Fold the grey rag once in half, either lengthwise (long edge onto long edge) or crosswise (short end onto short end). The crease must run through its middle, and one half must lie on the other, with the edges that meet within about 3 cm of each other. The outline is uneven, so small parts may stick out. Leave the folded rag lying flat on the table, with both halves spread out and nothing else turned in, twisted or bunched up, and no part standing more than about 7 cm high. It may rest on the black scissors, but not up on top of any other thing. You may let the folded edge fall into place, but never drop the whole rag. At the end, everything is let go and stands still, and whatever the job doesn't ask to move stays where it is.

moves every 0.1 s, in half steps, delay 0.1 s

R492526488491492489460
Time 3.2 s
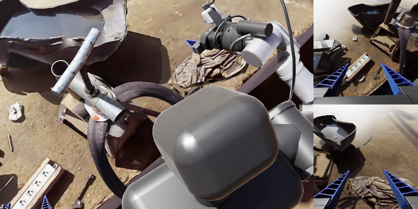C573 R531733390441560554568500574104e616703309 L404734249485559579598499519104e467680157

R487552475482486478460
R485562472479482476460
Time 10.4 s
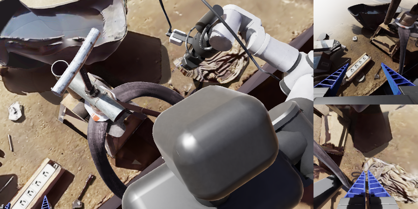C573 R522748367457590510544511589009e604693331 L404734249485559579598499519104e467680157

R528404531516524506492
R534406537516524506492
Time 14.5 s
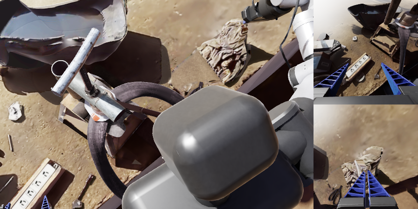C573 R585761416475592532596518523009e607689333 L404734249485559579598499519104e467680157

R507516501496502499492
R507516501496502499492
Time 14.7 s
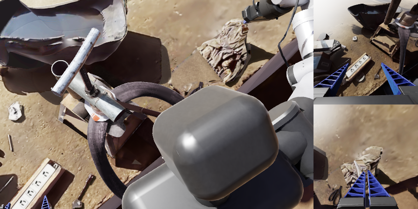C573 R585762416475592531596518522009e606689334 L404734249485559579598499519104e467680157

R507514501
R504510498
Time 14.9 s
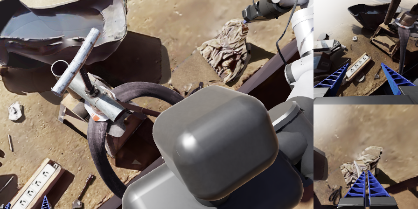C573 R586763417475592530596519521009e605689334 L404734249485559579598499519104e467680157

R503508497
R503508497
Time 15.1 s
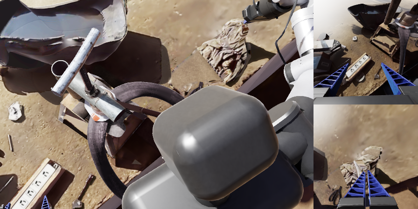C573 R586763417475592530596519521009e604689335 L404734249485559579598499519104e467680157

R503508497
R503508497
R503506497
R503506497
R501506496
R501502496499502499540
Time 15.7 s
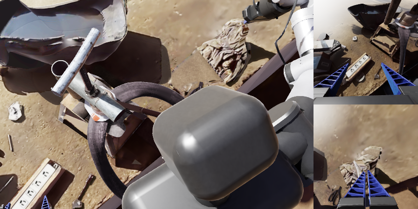C573 R586763417476592530596518521009e604689335 L404734249485559579598499519104e467680157

R501498496499502499540
R502478491500498500540
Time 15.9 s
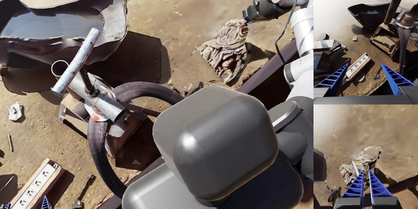C573 R587763417477592531596518520036e605688334 L404734249485559579598499519104e467680157

R504460487499498501531
R509426487500500500517
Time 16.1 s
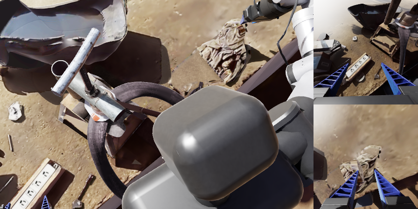C573 R587760415476593529596518521060e607687333 L404734249485559579598499519104e467680157

R513400485503500500507
R515388484
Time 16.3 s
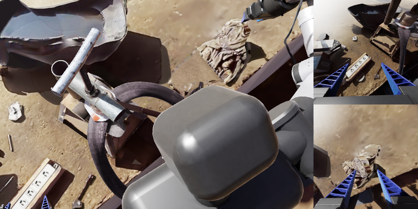C573 R588750413477593529596518520067e611684332 L404734249485559579598499519104e467680157

R516386482
R510428492
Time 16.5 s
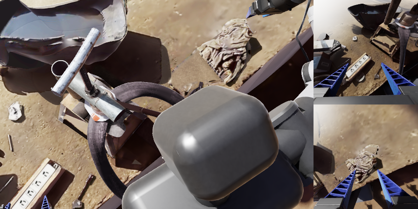C573 R590739411476593529596518520067e615680331 L404734249485559579598499519104e467680157

R503476500
hold
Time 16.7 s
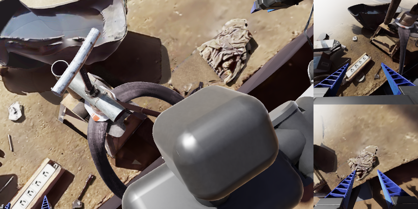C573 R591736411477592530596517520067e616678331 L404734249485559579598499519104e467680157

hold
R497496500
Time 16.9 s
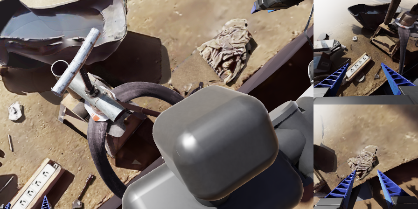C573 R591736411477592530596517520067e616679330 L404734249485559579598499519104e467680157

R497496500
hold
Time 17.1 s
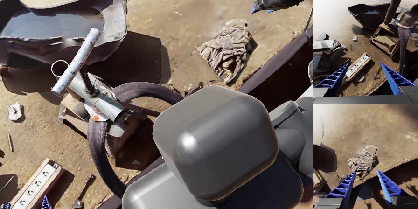C573 R591736411477592530596518521067e616679330 L404734249485559579598499519104e467680157

hold
hold
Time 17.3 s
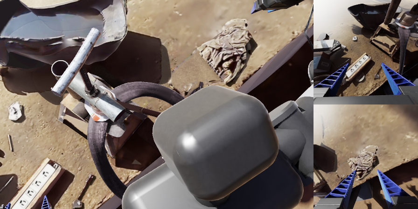C573 R591736411476592530596518521067e616679330 L404734249485559579598499519104e467680157

hold
hold
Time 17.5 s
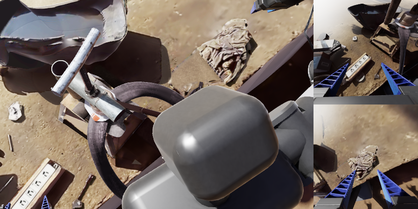C573 R590736411476592530596518521067e616679330 L404734249485559579598499519104e467680157

hold
hold
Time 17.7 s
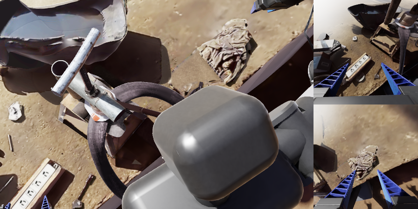C573 R590736411476592530596518521067e616679330 L404734249485559579598499519104e467680157

hold
hold
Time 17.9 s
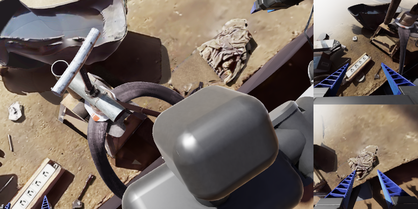C573 R590736411476592530596518521067e616678330 L404734249485559579598499519104e467680157

done
